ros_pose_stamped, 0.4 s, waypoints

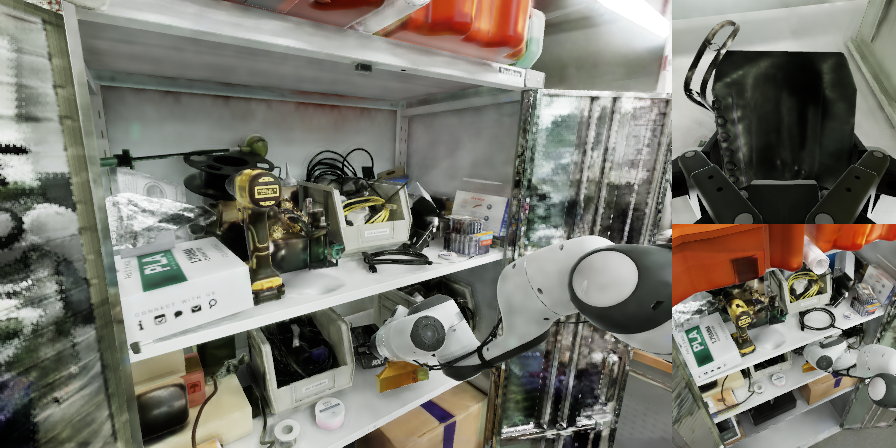R 876 -18 23, 80 -11 -59, -14 -99 0, 89. Camera 172 452 572, 87 -45 -21, -46 -89 0
pose: {position: {x: 0.8765, y: -0.0176, z: 0.0230}, orientation: {x: 0.890, y: -0.060, z: 0.451, w: 0.031}}
gripper: {position: 0.0886}

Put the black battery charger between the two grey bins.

pose: {position: {x: 0.8276, y: -0.0115, z: 0.0416}, orientation: {x: 0.890, y: -0.062, z: 0.451, w: 0.031}}
gripper: {position: 0.0888}
